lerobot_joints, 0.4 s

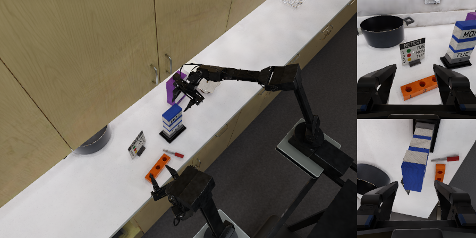R joints 21 34 -17 23 57 93, 507 -24 224, 14 41 -90, -98 -7 -19, 63. L joints 6 21 71 21 -83 1, 347 258 199, 95 -24 -21, -25 -97 1, 65. Camera 29 487 1264, 35 -37 -86, -71 -70 1
{"right_j1.pos": 21.0, "right_j2.pos": 34.4, "right_j3.pos": -16.8, "right_j4.pos": 23.4, "right_j5.pos": 56.6, "right_j6.pos": 93.4, "right_grip.pos": 98, "left_j1.pos": 6.3, "left_j2.pos": 21.4, "left_j3.pos": 71.0, "left_j4.pos": 20.8, "left_j5.pos": -82.6, "left_j6.pos": 0.8, "left_grip.pos": 100}

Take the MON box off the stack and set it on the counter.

{"right_j1.pos": 23.2, "right_j2.pos": 46.8, "right_j3.pos": -38.6, "right_j4.pos": 23.0, "right_j5.pos": 73.6, "right_j6.pos": 107.1, "right_grip.pos": 99, "left_j1.pos": 6.3, "left_j2.pos": 21.4, "left_j3.pos": 71.0, "left_j4.pos": 20.8, "left_j5.pos": -82.6, "left_j6.pos": 0.8, "left_grip.pos": 100}
